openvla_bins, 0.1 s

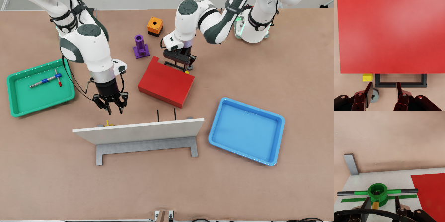R -216 2 887, 6 71 70, 100 -7 -2, 44. L 72 -241 1089, -3 38 92, -91 -39 14, 44. Camera 1043, -1 -33 -94

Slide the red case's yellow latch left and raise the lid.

133 120 133 127 135 136 127 134 131 130 131 128 127 125
